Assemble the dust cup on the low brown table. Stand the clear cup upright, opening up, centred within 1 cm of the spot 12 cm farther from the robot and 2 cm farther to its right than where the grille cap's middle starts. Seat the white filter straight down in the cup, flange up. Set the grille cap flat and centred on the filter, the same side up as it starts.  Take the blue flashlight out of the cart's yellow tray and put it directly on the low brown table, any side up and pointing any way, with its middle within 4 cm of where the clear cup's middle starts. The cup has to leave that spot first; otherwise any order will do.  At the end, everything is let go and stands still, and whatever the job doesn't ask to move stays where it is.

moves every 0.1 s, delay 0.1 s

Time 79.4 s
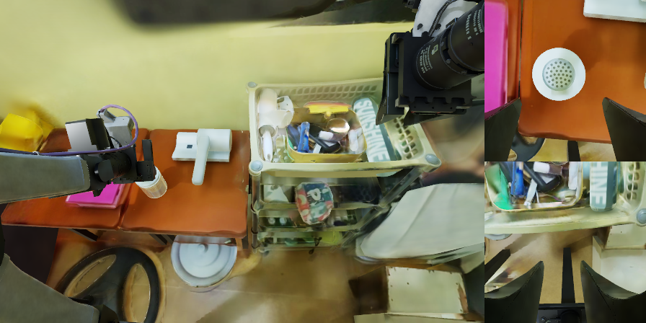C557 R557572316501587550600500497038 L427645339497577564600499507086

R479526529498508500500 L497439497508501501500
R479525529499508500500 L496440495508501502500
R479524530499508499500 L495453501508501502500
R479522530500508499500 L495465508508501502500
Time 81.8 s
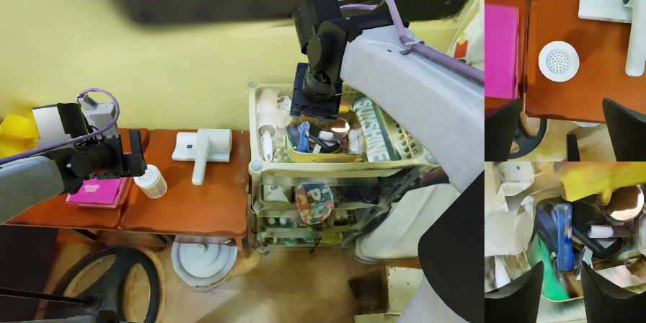C557 R536602344509586551598501482038 L427630334497575566600498506086

R500509500 L496480509505501502500
R500509500 L496480508505501502500
R500509500 L495480508505501501500
R500509500 L495480509505501502500
R500509500 L496480509505501502500
R500508500 L495480509505501502500
R500505499 L495480509505501502500
L495480509505501502500
L496480509505501502500
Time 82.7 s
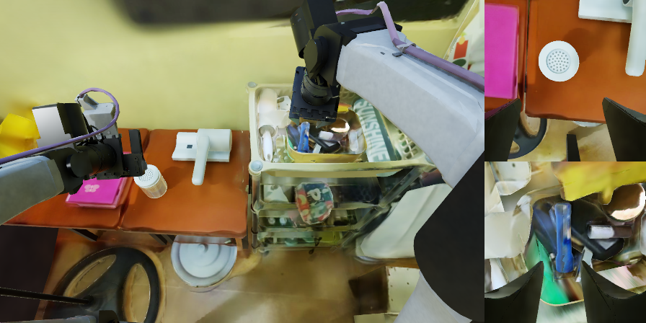C557 R536604343510586550598499482038 L427630334497575566600498506086

L496480509505501502500
L496482507505501501500
L497485505504500501500
L497485505504500501500
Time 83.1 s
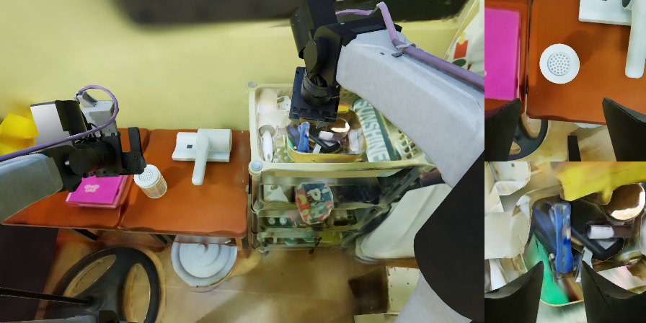C557 R536604343510586550598499482038 L427628335497575566600499506086

L497485505504500501500
L497485505504500501500
L497485505504500501500
L497487505504500501500
L498492503
L499497501
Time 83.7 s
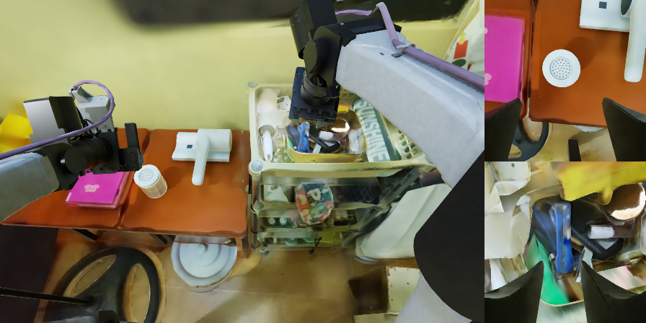C557 R536604343510586550598499482038 L426625336496572569600499506086

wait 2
R501512501497500501500
R503522502495500502500
R503527502494499502500
R501528500493498502500
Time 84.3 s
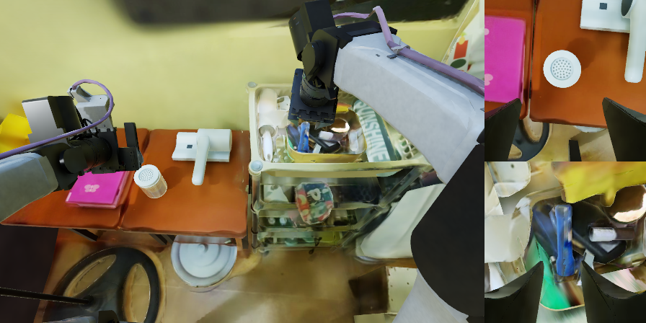C557 R536607344510587548598499482038 L426625336496572569600500506086

R502523500494499502500
R504519501496499502500
R504516500496499502500
R505515499496499502500
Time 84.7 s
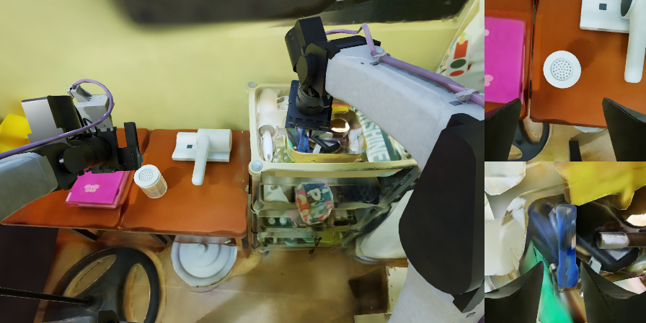C557 R535613344509589544598499482038 L426625336496572569600500506086

R504512500497499502500
R504512500497499502500
R504512500496499502500
R504513500496499502500
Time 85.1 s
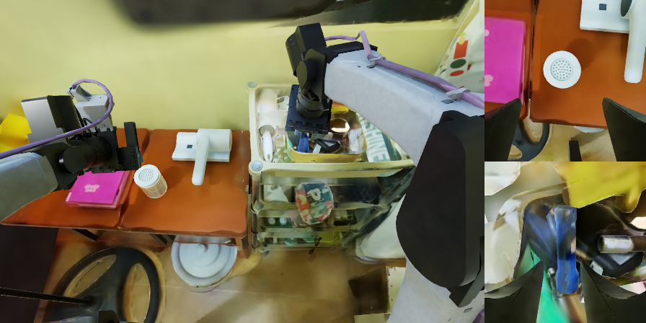C557 R536616344509590543598499482038 L426625336496572569600500506086

R504511500497499502500
R503507500498499502500
R503504500
R503504500
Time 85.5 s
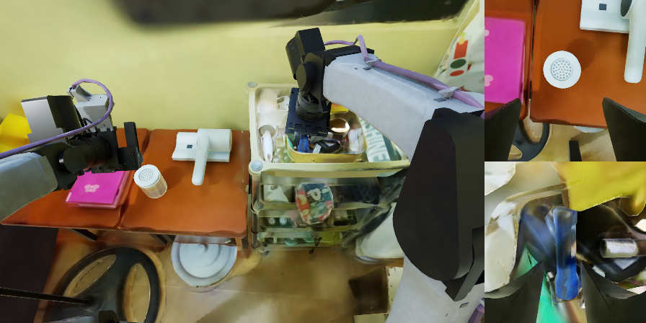C557 R536618344508591541598499482038 L426625336496572569600500506086

R504503500
R504503500
R504503500
R504503500
R504504500
R503503500
R501503500
R500503500
